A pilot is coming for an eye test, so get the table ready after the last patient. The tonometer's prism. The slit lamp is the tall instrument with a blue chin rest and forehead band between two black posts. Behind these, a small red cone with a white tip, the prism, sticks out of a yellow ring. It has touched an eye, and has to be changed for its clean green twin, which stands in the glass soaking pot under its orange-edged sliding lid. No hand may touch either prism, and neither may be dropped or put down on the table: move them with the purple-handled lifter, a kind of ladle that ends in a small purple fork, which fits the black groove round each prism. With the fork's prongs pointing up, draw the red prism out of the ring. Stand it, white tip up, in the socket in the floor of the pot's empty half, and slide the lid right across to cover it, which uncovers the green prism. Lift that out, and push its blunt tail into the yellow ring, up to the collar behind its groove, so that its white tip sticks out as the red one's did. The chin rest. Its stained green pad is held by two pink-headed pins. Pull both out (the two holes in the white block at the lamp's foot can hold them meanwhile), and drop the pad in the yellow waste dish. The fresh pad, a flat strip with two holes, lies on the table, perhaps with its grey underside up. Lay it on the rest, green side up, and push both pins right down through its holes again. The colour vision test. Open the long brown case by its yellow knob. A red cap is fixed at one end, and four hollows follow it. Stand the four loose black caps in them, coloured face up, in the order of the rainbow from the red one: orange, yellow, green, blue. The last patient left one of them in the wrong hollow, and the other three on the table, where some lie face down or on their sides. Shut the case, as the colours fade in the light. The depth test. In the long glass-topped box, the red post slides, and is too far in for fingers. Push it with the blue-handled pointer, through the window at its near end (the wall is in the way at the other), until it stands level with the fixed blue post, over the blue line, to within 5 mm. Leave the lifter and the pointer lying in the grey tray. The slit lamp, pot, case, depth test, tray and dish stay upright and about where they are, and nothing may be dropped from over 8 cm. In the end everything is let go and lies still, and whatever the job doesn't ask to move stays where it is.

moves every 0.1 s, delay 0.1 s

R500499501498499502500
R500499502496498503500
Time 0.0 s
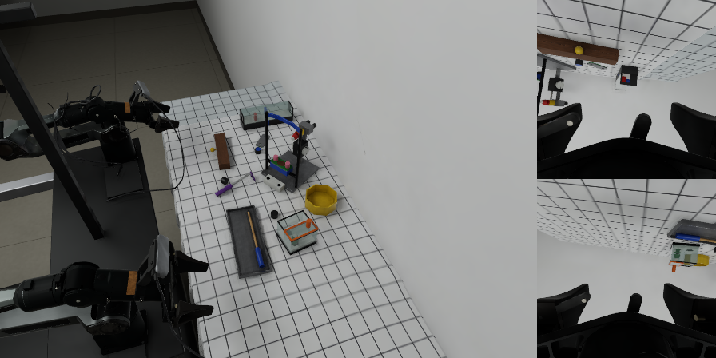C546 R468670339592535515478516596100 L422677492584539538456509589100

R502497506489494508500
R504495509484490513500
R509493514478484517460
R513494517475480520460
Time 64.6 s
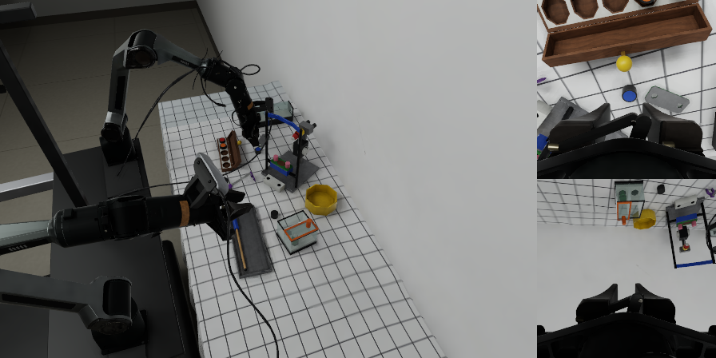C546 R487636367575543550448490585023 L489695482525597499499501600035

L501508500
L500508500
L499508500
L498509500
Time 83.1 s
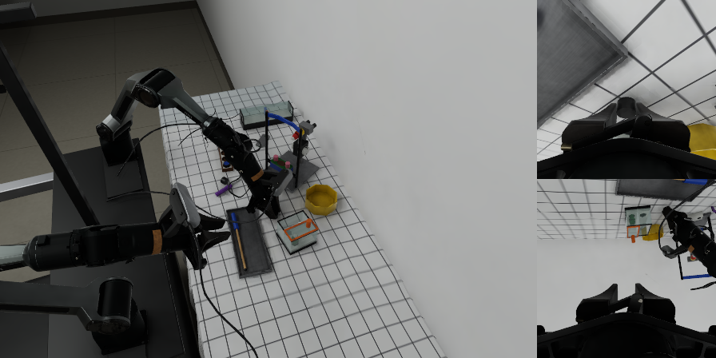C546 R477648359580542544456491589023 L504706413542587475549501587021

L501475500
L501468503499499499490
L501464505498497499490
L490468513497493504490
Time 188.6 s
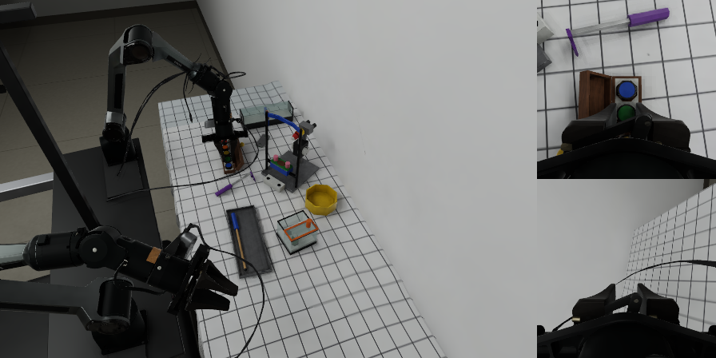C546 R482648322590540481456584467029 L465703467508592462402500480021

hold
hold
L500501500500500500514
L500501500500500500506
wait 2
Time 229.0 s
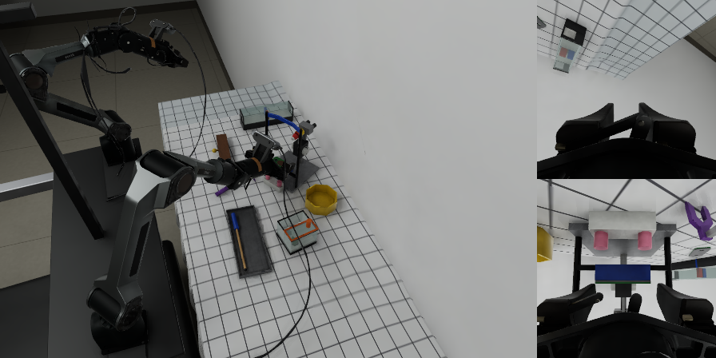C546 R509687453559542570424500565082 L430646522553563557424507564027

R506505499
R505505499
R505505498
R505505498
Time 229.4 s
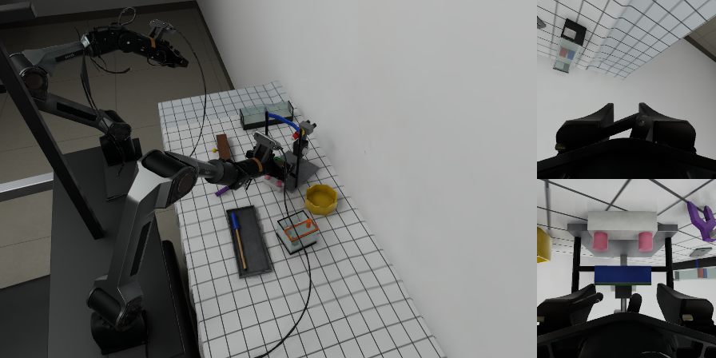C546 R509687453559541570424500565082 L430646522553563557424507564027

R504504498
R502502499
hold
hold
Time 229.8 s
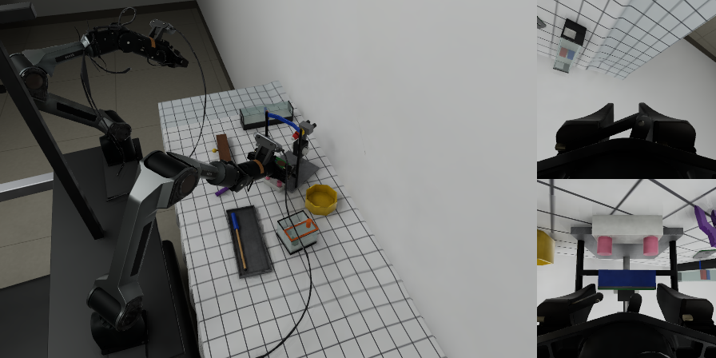C546 R510688453559541569424500565082 L430646522553563557424507564027

R500501500500500500460
R500501500500500500460
R500500500500500500460
R499501500500500500460
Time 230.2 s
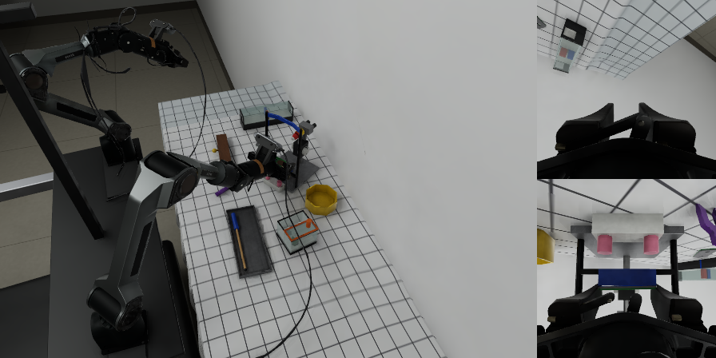C546 R510688453560540569424500565055 L430646522553563557424507564027

R499502500500500500460
R499502500500500500471
R499501500500500500486
hold
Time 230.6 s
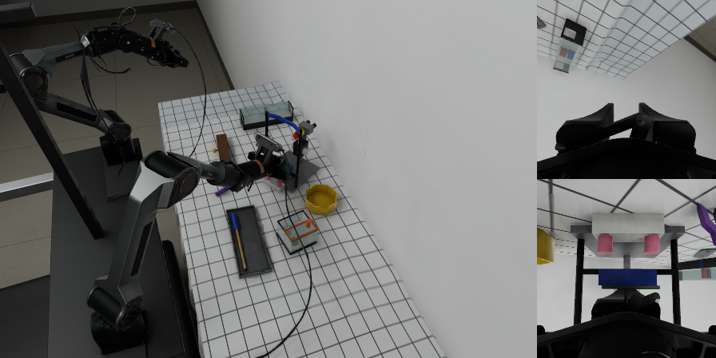C546 R511688453560540569424500565000 L430646522553563557424507564027

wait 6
R500501499500500500540
R500501499500500500540
R500501500500500500540
R499501500499500500540
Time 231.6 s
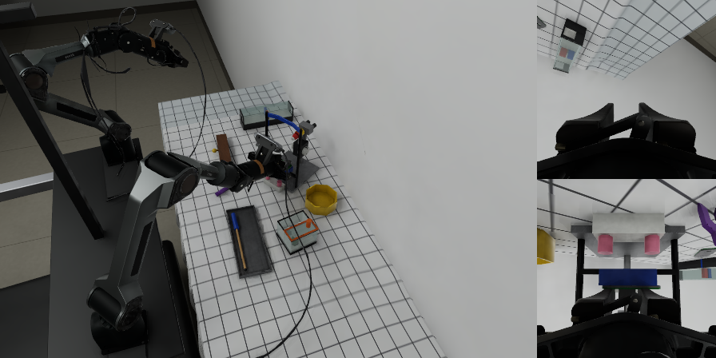C546 R511688453560540569424500565037 L430646522553563557424507564027

R499501500499500500538
R500501500500500501522
R500501499500500501507
hold
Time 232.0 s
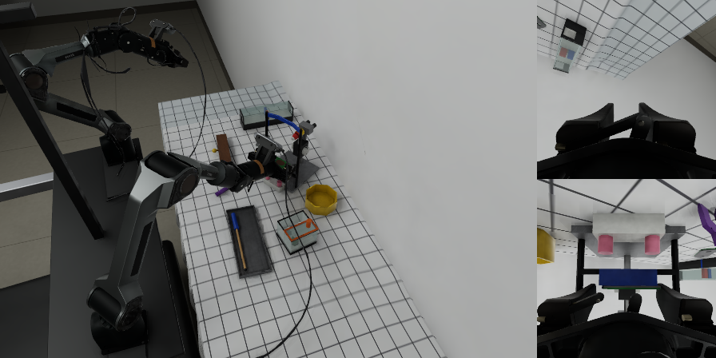C546 R511688453560540569424500565081 L430646522553563557424507564027

hold
hold
hold
hold
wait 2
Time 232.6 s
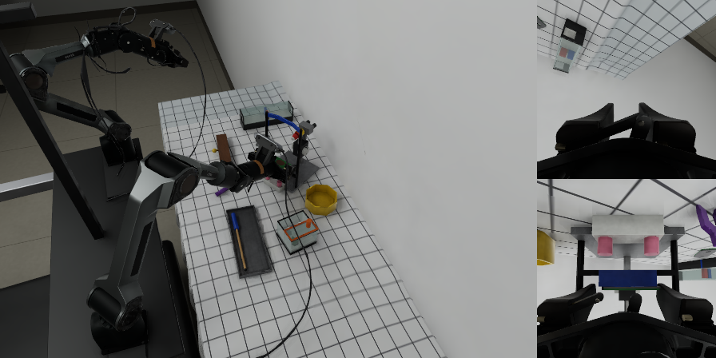C546 R510689453560540569424500566081 L430646522553563557424507564027

hold
R498497500
R496494500
R494488496
R494480493
R492473491
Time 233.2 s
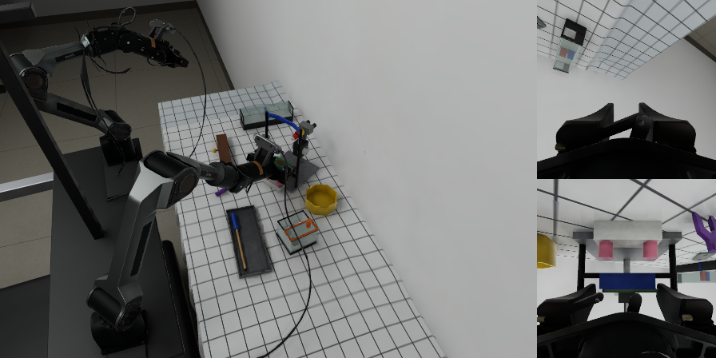C546 R509689452559542569424500565081 L430646522553563557424507564027

R490470490
R486469483
R482469478
R479470472
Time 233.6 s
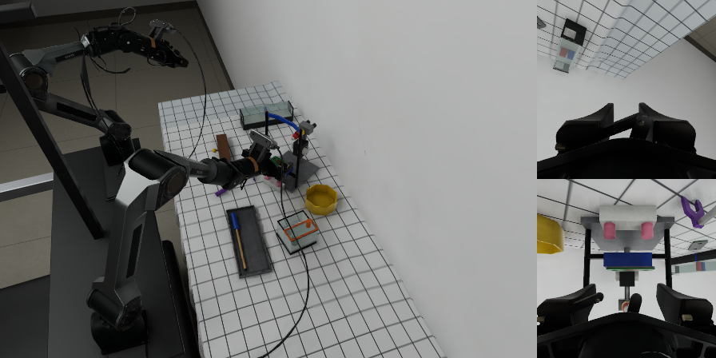C546 R506681447560541569424500565081 L430646522553563557424507564027

R477471470
R479476473
R483480477
R489486485
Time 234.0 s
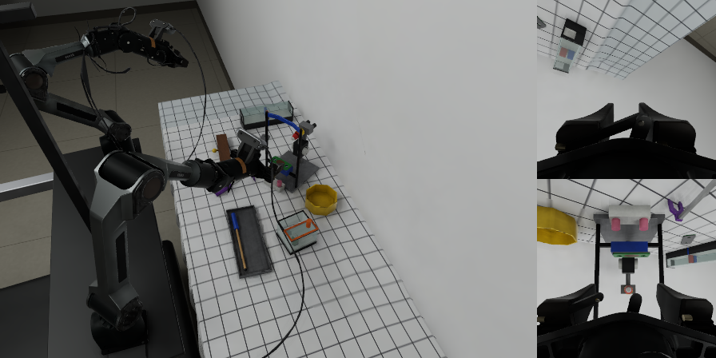C546 R499673438559541569424500565081 L430646522553563557424507564027

R493489491
R496492496
R498492499
R500493500
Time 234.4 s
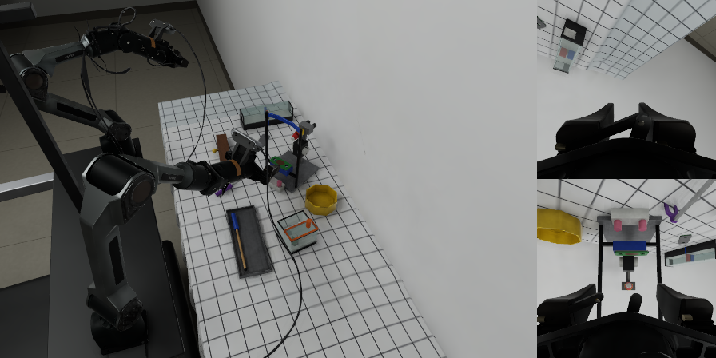C546 R497672435559541569424500565081 L430646522553563557424507564027

R500493500
R500493500
R500493500
R500494500
R500496500
R500497500
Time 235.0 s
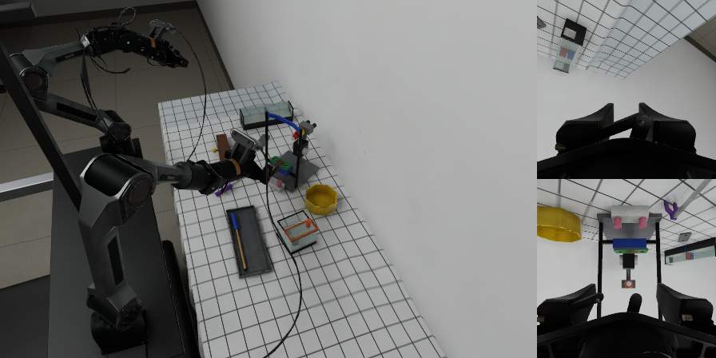C546 R496670434560541569424500565081 L430646522553563557424507564027

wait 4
R503501503
R506503505
R512507514
R518512523
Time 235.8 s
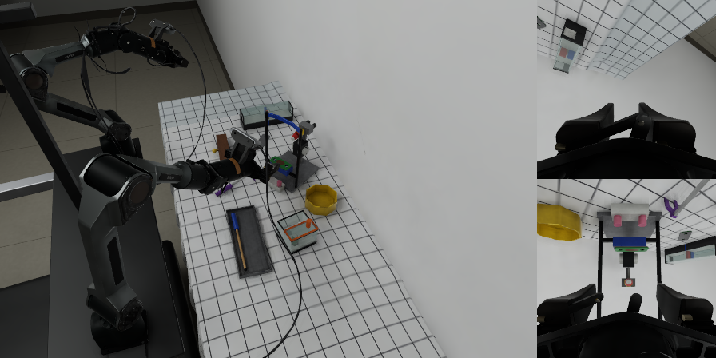C546 R497670435560540569424500565081 L430646522553563557424507564027

R522518529
R524522530
R522521525
R519519521
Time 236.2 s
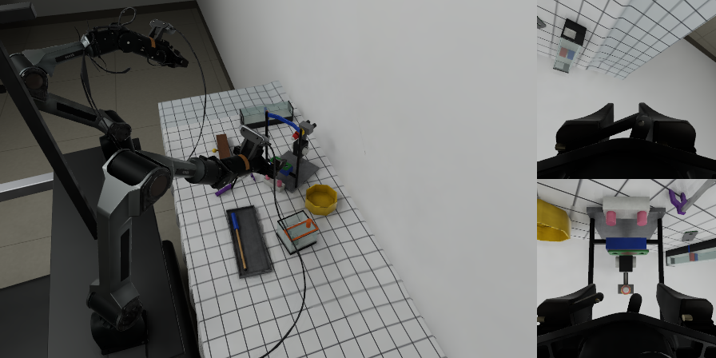C546 R502675444560539570424500565081 L430646522553563557424507564027

R514514513
R510510509
R507507504
R505505502
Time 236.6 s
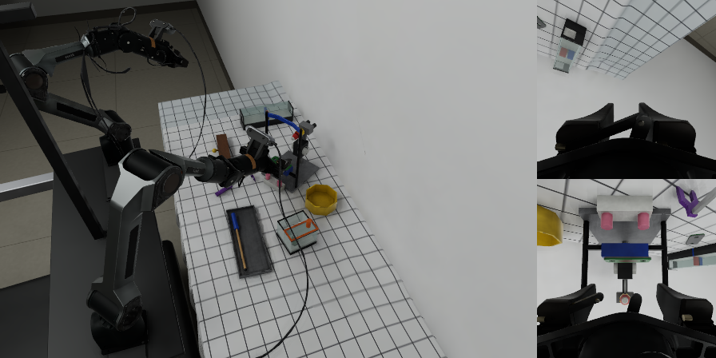C546 R505679448560539570424500565081 L430646522553563557424507564027

R505504501
R504504501
R505504501
R504505501
R503504500
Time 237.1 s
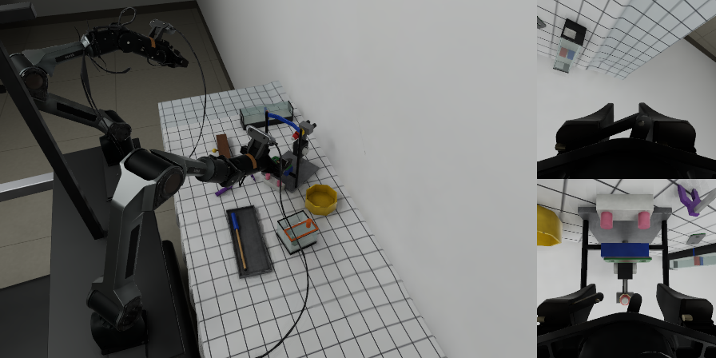C546 R506679449560539570424500565081 L430646522553563557424507564027

R502503500
R501502500
hold
hold
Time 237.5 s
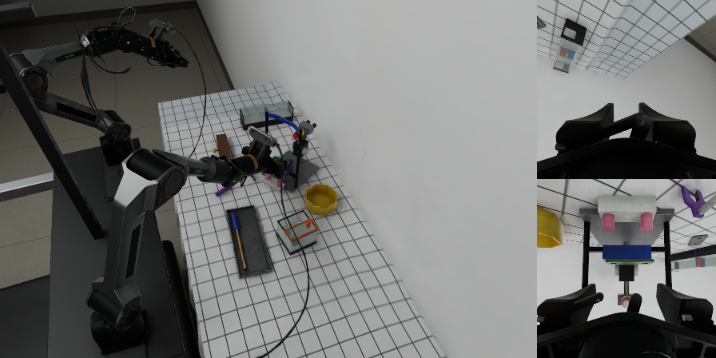C546 R507680449560540570424500565081 L430646522553563557424507564027

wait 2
R501504502
R503507504
R506514507
R508518509
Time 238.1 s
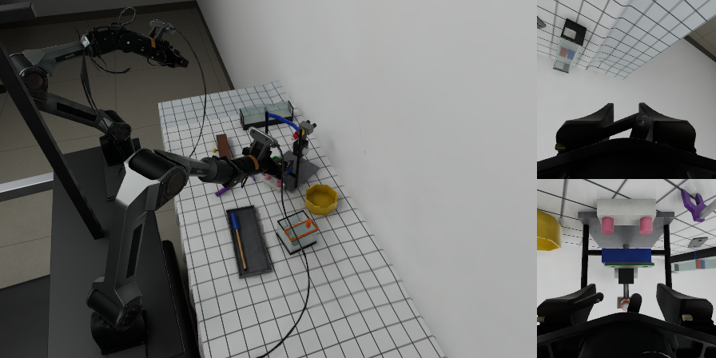C546 R507682449559541569424500565081 L430646522553563557424507564027

R509517509
R508514508
R506507506
R505502504
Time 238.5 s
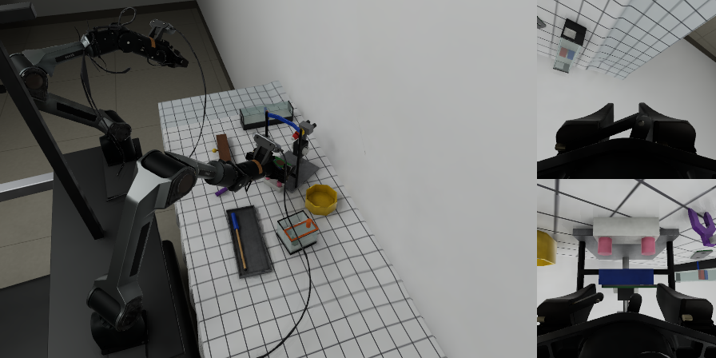C546 R509689452559542569424500565081 L430646522553563557424507564027

R504498502
R503496501
R502496501
R502496501
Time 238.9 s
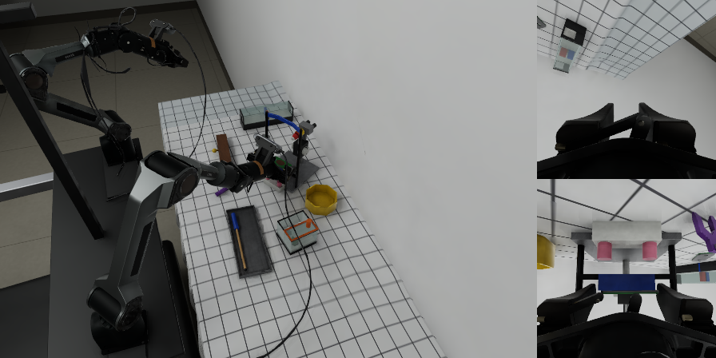C546 R510690452559542569424500565081 L430646522553563557424507564027

R502496501
R501496501
R501498500
hold
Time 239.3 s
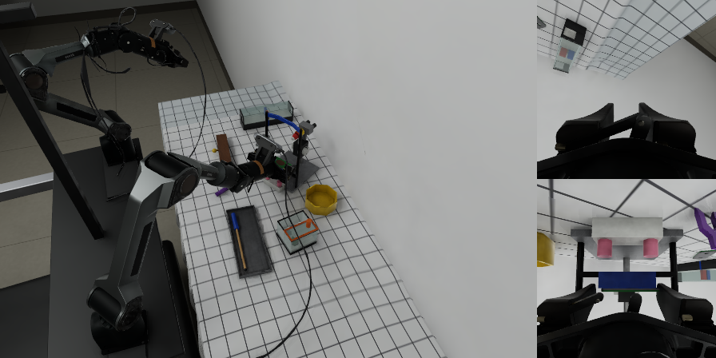C546 R510689453559541569424500565081 L430646522553563557424507564027

hold
R500500500499500500460
R500500500499500500460
R499500500499500500460
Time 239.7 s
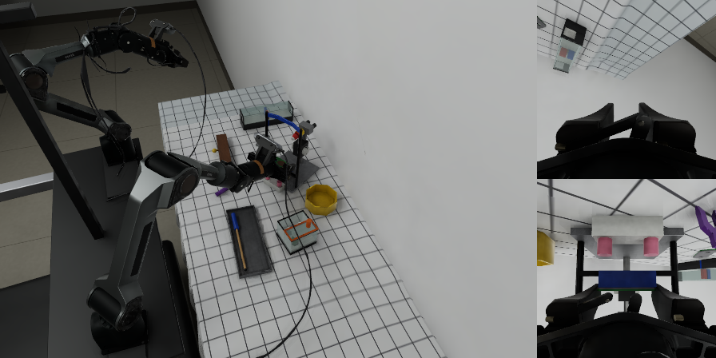C546 R510689453560540569424500565068 L430646522553563557424507564027

R499501500499500500460
R499501500499500500460
R499501500500500500460
hold
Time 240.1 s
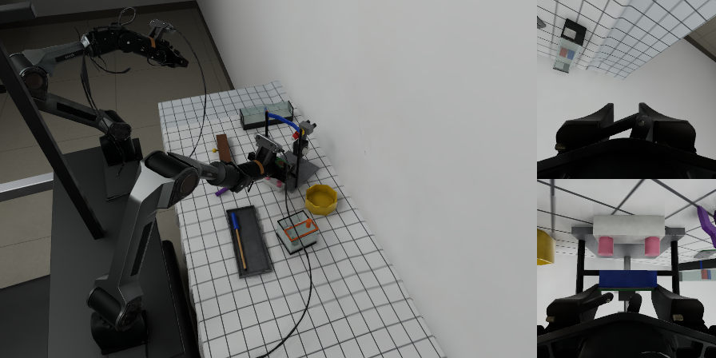C546 R511689453560540569424500565067 L430646522553563557424507564027

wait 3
R500498500
R499497500
R499492500
R498488500
R494484495
R490481491
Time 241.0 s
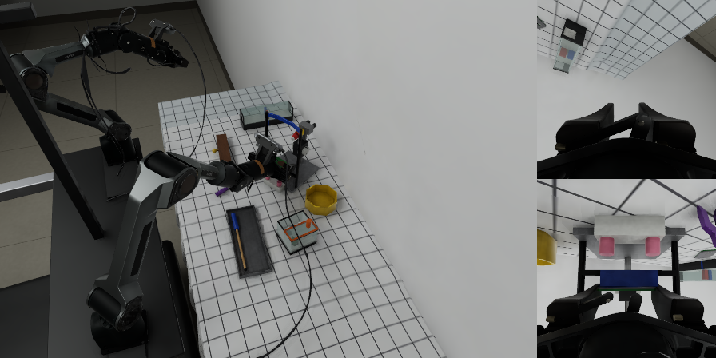C546 R511688452560541569425500566067 L430646522553563557424507564027

R485481485
R482484480
R486480470500501500490
R491474463501502499490
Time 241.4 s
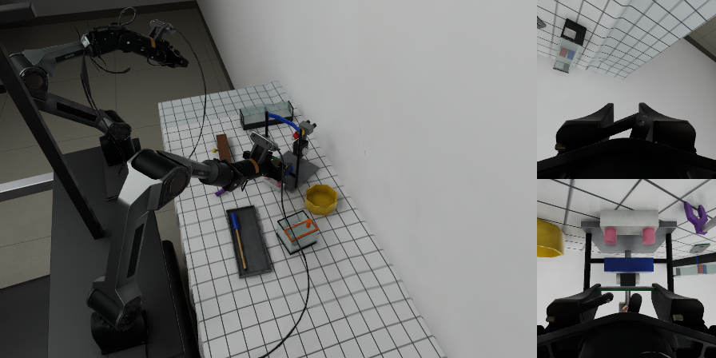C546 R506683447560542568425500566067 L430646522553563557424507564027

R499464453502505499490
R505458445502507499490
R516460444502509499490
R524466446502510499490
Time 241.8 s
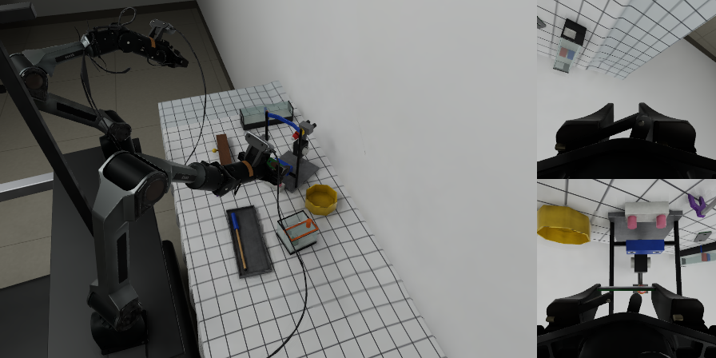C546 R506672433564540566428499570067 L430646522553563557424507564027

R540486464501510499490
R552502480500510500490
R557521499499508500490
R558535510498506501490
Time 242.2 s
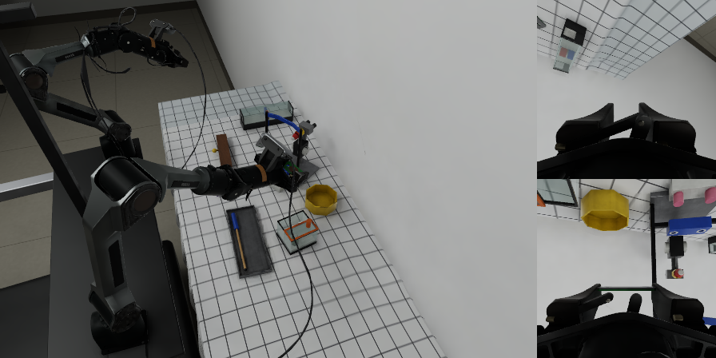C546 R520667422572537559437499578067 L430646522553563557424507564027

R550544514498504501490
R543545513498503500490
R532538509
R524532506500502499490
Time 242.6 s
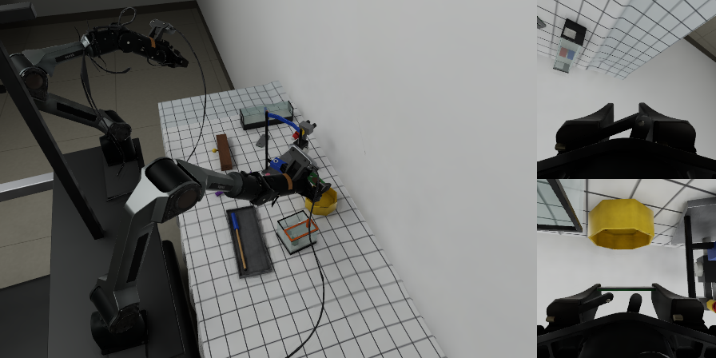C546 R535682426574541554441499581067 L430646522553563557424507564027

R515525504
R509520502
R505514501
R504508500
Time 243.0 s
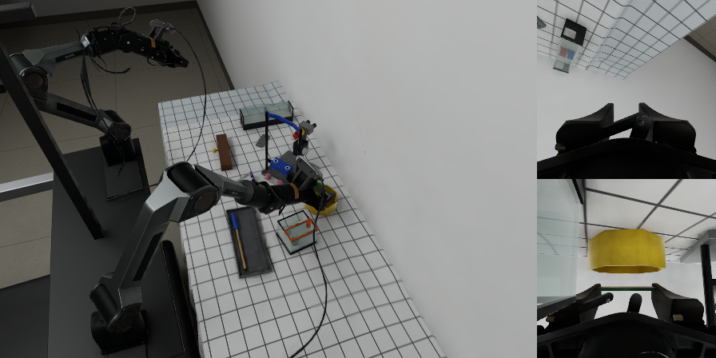C546 R539693428574542552442500582067 L430646522553563557424507564027

R504502500
R504498500
R503497500
R503496500
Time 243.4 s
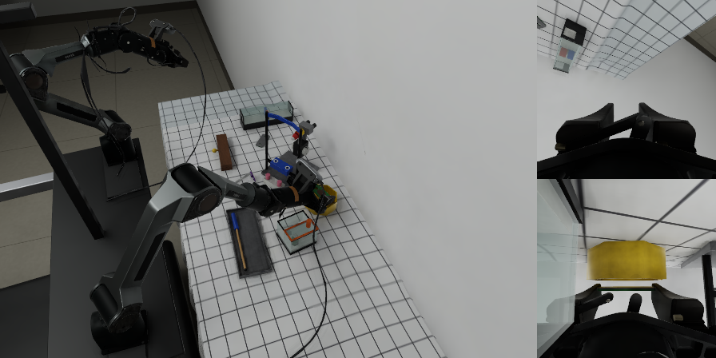C546 R539695428574542552442500582067 L430646522553563557424507564027

R503497499
R503497499
R503497499
R502498500
hold
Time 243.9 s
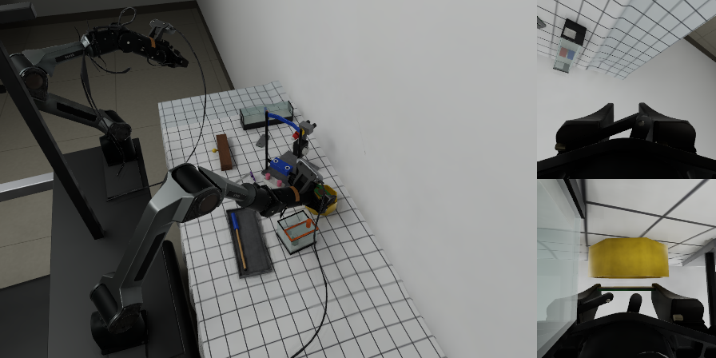C546 R540694427575540553443500582067 L430646522553563557424507564027

hold
hold
hold
R500500500500500500514
R500500500500500500513
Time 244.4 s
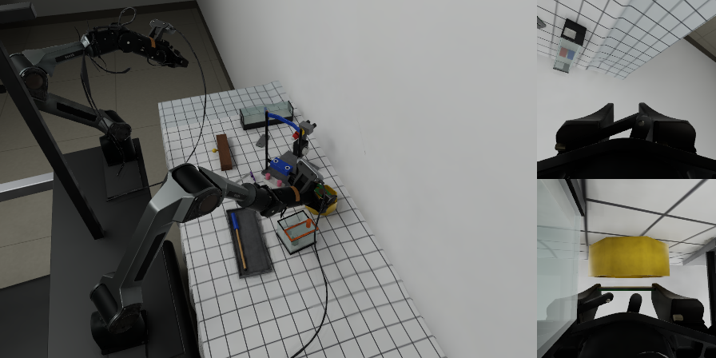C546 R540694428575540553443500582067 L430646522553563557424507564027

R500500500500500500512
hold
hold
hold
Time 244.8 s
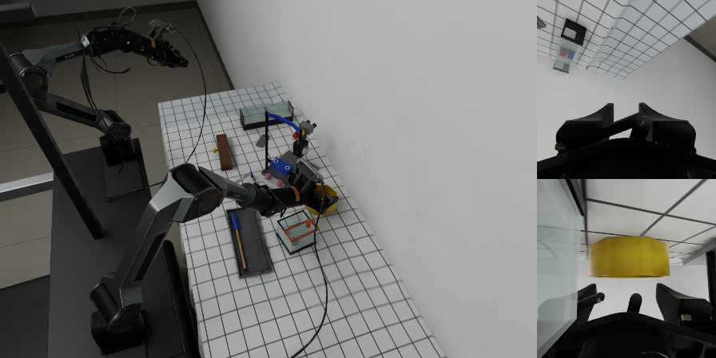C546 R540694428575540553443500582080 L430646522553563557424507564027

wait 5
R498498500 L505501500498500500500
R497496500 L509502501496500500500
R493490497 L524505501491500501516
R489484495 L536511502486500503516
R481473492500499500500 L551520500481498506509
R476465491 L560526498480497508500
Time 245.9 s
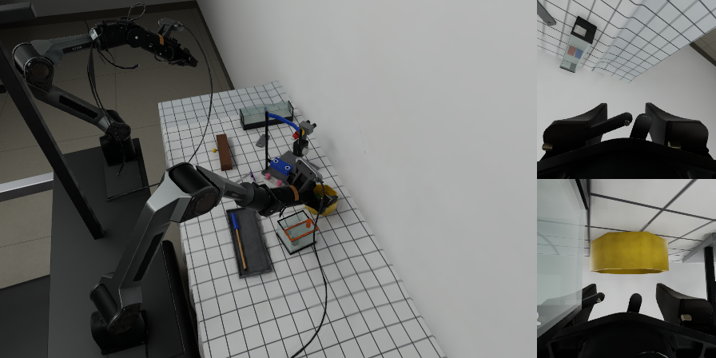C546 R539691426575540553443500582080 L438647523553568551424512563042

R464459489499497501460 L565534492481495509500
R453456491499495502460 L566540488482494510500
R441458494499493502460 L564544482485493511500
R435461497498491503460 L561547478487492512500
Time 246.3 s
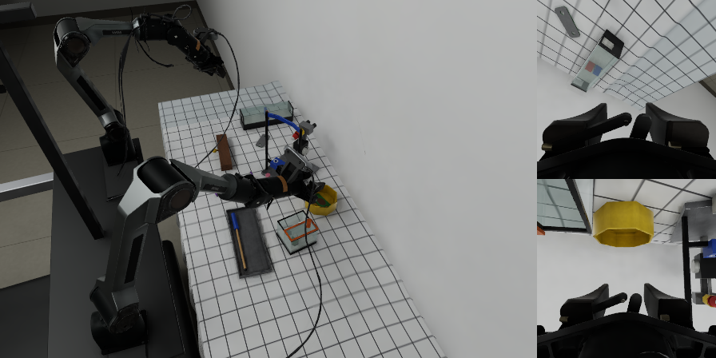C546 R529676423574539555440500580041 L460658521544582536420517557043

R437477513497489504466 L556551472490492512500
R443491526497487504483 L551554469492492512500
R459513542496488504500 L544555466495492512500
R473527551495490504500 L539555465497492511500
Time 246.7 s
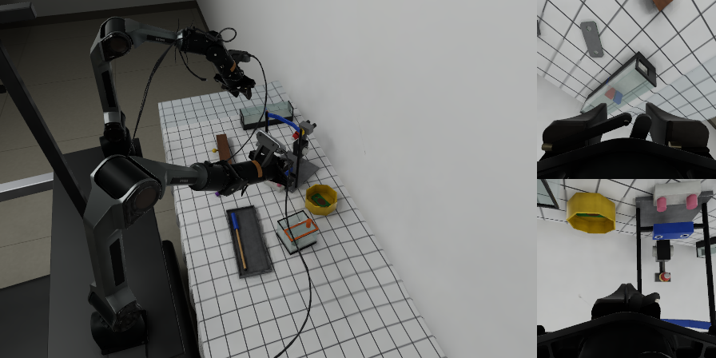C546 R511667429566540563431499573000 L480674512530591529414513549043

R486536550495492504500 L531550467499493510500
R493540545496494504500 L525546469500494509500
R497536535496496503500 L517536475501495507500
R500529528497497502500 L511529480501496506500
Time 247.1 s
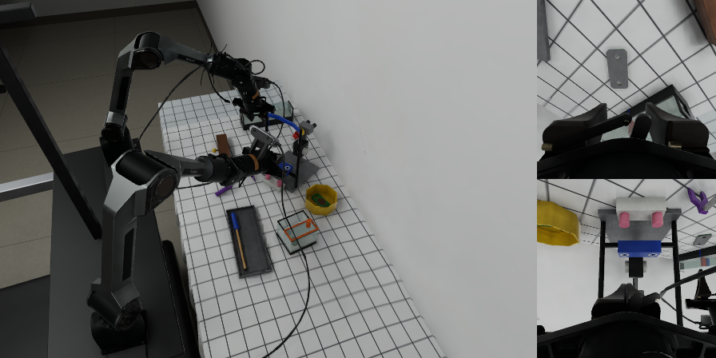C546 R508678444560544566426500567000 L491690501520594529410506543043

R502521520 L505520487501497504500
R505517514 L502513492501498503500
R504513509 L499507496501499503500
R502510507 L498504498
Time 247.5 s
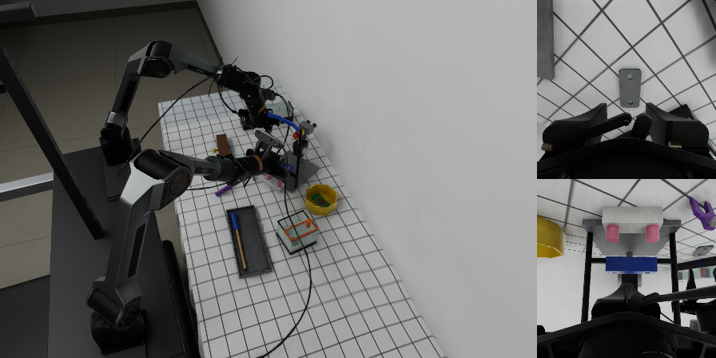C546 R509685450559546567425501566000 L494696496516594529408503540043

R499506505 L497503499
R498504502 L497502499
R498503501 L497502499
R497503501 L497503499
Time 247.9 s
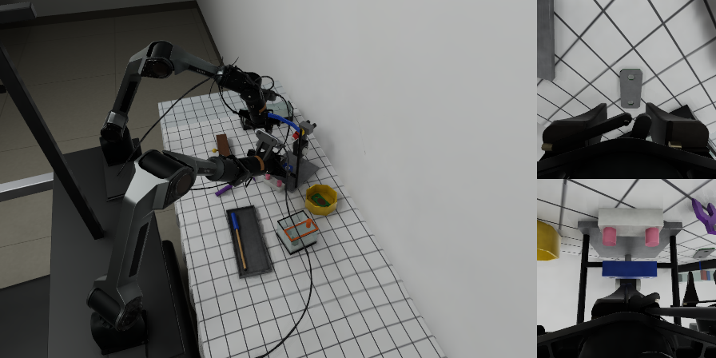C546 R510686451558546567424501565000 L494697496516594530408503540043

R497503501 L497503499
R497503500 L498502499
R497503500 L499500500
R498502501
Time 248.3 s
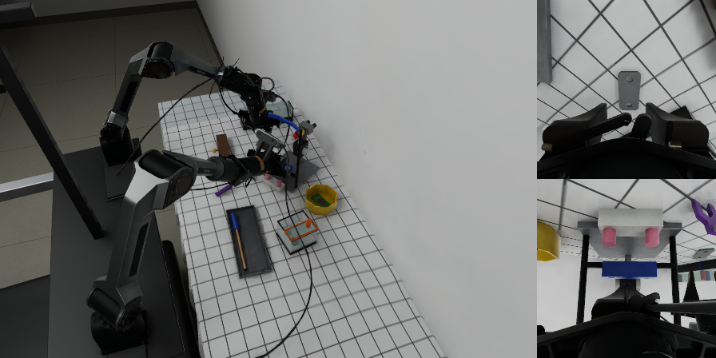C546 R510686451558546567424501565000 L494697496514594530408501540043

R498502500
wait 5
R500502500
R500503500
R499504501
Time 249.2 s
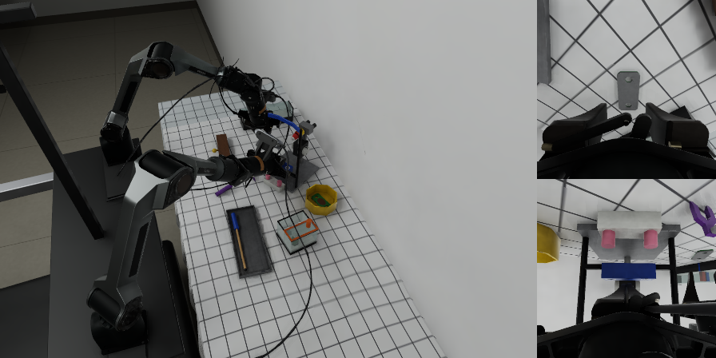C546 R510687451558547567424500565000 L494697496514594530408501540043

R499504501
R500504501
R500504501
R499503501
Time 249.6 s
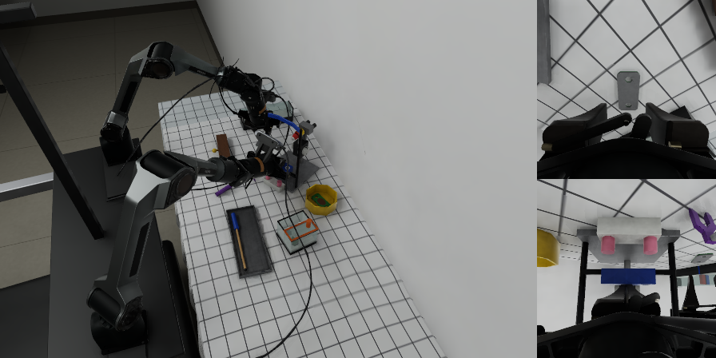C546 R509688451557548567424500565000 L494697496514594530408501540043

R499503501
R499503501
R499504501
R498504501
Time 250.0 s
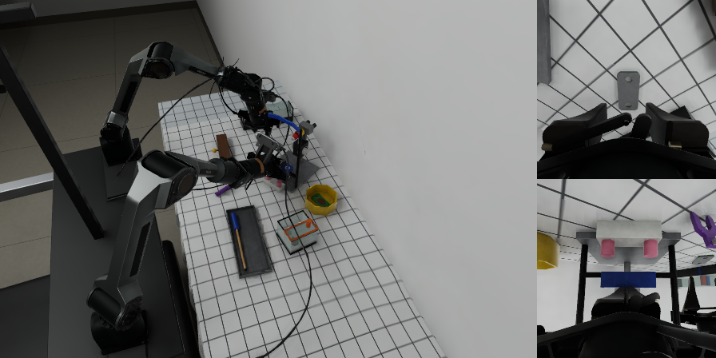C546 R510689452558547567424500565000 L494697496514594530408501540043

R498504500
R498505500
R498505500
R498505500
